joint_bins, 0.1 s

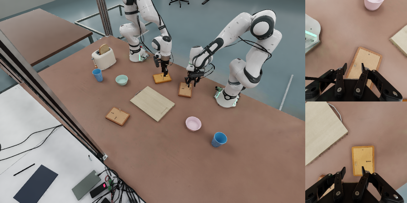R joints 55 5 20 -141 -4 145 118, 122 -60 112, 1 -1 -100, -64 -77 0, 61. L joints -41 -7 -47 -161 14 143 -144, 69 216 70, 22 22 -95, 73 -69 1, 56. Camera 1017 493 1056, -48 -37 -80, -60 80 -1

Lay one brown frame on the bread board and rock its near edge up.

128 127 128 128 129 126 127 174 129 130 129 128 132 129 125 158
